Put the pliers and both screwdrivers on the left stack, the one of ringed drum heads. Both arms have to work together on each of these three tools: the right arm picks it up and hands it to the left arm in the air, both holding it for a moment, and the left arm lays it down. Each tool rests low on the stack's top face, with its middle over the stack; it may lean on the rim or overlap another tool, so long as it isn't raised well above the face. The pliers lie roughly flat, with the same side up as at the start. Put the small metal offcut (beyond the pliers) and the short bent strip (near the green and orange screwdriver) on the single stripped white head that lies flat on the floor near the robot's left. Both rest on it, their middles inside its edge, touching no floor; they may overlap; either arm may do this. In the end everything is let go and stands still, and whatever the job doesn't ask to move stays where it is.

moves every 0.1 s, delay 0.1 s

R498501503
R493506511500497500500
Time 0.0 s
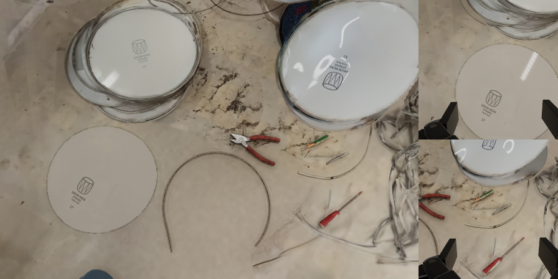C581 R606598225504587549600499493087 L374601233504589546600497496087

R485513523500494500500
R476522534499491500500
R468529543499489501500
R461537549499487501500
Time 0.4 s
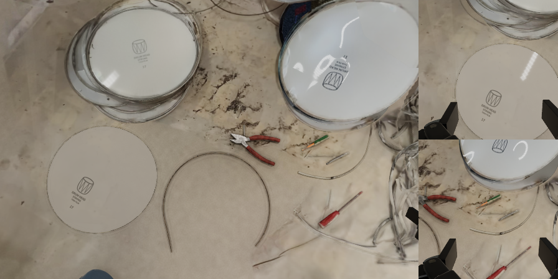C581 R600603234500587549600500501087 L374601233504589546600497496087

R456545553500485501500
R452553553500483500500
R449561551500481501500
R447567547500480501500
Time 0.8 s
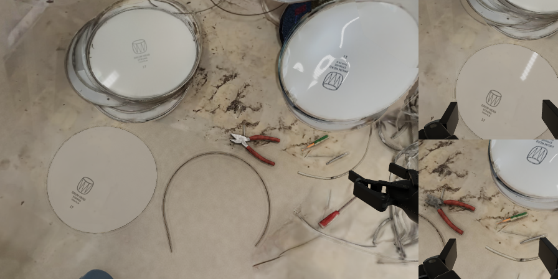C581 R584620253490587548598501520087 L374601233504589546600497496087

R447572541501480501500
R448574534502480501500
R450576525502480501500
R453575517502480502500
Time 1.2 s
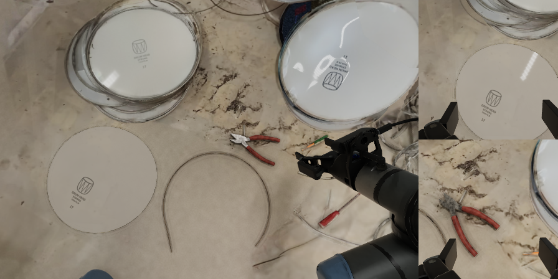C581 R565646268476586545590501544087 L374601233504589546600497496087

R456573509502481501500
R461568503502482502500
R465562497502483501500
R471555493502485502500
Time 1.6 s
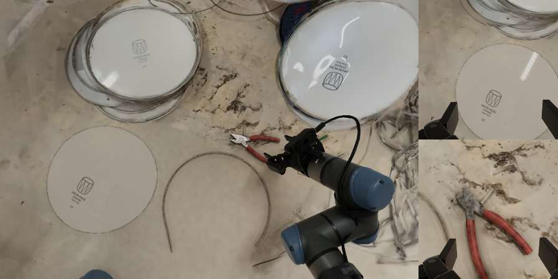C581 R550672272464584541576501564087 L374601233504589546600497496087

R476547490503487501500
R482538490502490501500
R487528492502492501500
R492517495501495501500
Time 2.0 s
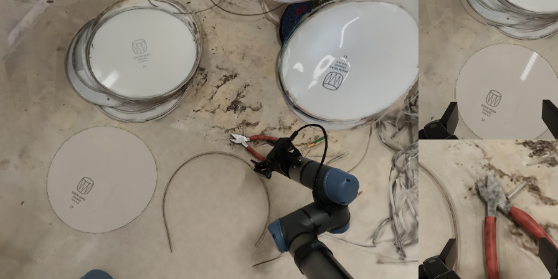C581 R542688269457582537565500576087 L374601233504589546600497496087

R496508497
R499502499
hold
hold
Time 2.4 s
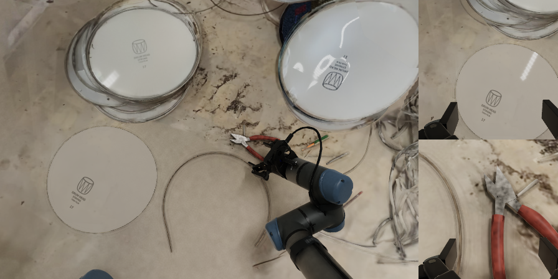C581 R540691268455582536563500578087 L374601233504589546600497496087

hold
R500501500499500499460 L500500500500500500460
R501502499499500499460 L500500500500500500460
R501502500500500500460 L500500500500500500460
R501501500501500501470 L500500500500500500471
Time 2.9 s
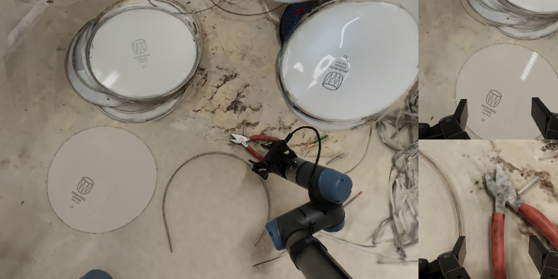C581 R541692267456582536563500578062 L374601233504589546600497496061

R502502499500500500486 L500500500500500500487
R503502499500500500493 L500500500500500500493
R503502499
R502501499
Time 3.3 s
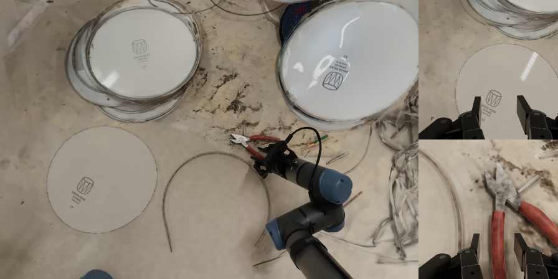C581 R541693267455582536563500578040 L374601233504589546600497496040

R502502498
R502503499
R502503499
R502503499
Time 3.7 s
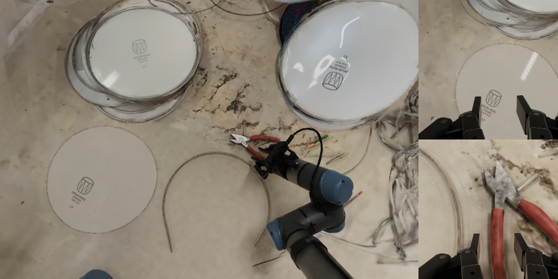C581 R542693267455582536563500578040 L374601233504589546600497496040

R502501499
R502502500
R501502500
R500503500
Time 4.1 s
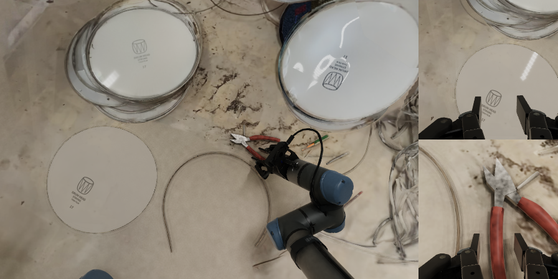C581 R542694267455582536563500578040 L374601233504589546600497496040

R500503500
R500503500
R500503499
R500503499
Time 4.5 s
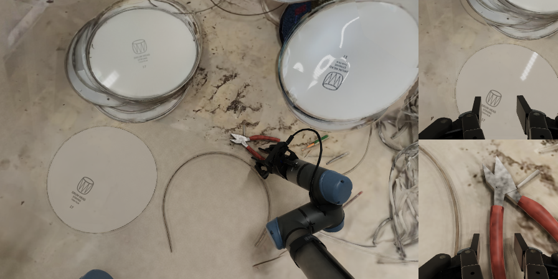C581 R542695267455582536563500578040 L374601233504589546600497496040

R500504499
R500503500
R500503500
R500503500
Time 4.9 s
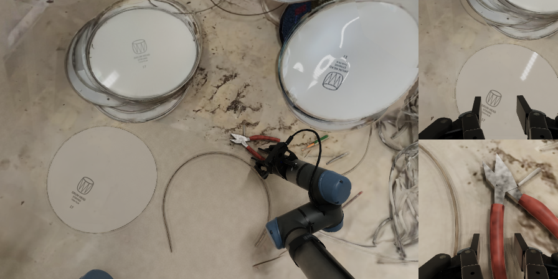C581 R542696267455582536563500578040 L374601233504589546600497496040

R500502500
hold
hold
hold
R500500500500500500460
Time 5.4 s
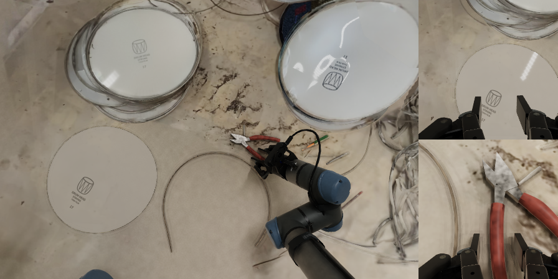C581 R542696267455582536563500578040 L374601233504589546600497496040

R500500500500500500460
R500500500500500500461
R500500500500500500477
R500500500500500500483
